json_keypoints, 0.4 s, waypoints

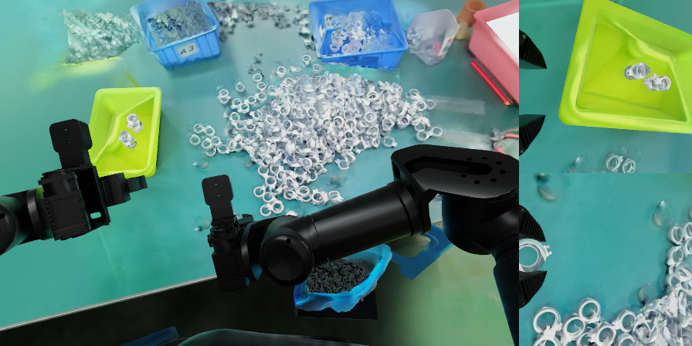R 344 114 25, 48 13 -87, 25 -97 0, 29. L 399 344 115, 49 13 -86, 26 -97 -1, 48. Camera 150 0 698, 43 9 -90, 4 -100 -8
{"right": {"points": [286.3, 98.5, 129.2, 337.5, 137.6, 25.0, 350.1, 89.7, 24.9]}, "left": {"points": [340.5, 327.9, 218.6, 407.4, 311.2, 114.7, 390.1, 376.7, 115.1]}}

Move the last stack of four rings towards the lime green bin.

{"right": {"points": [286.3, 98.8, 120.7, 341.2, 123.3, 16.4, 346.3, 103.9, 16.4]}, "left": {"points": [340.6, 327.9, 218.7, 407.6, 310.7, 114.8, 390.0, 377.2, 115.2]}}
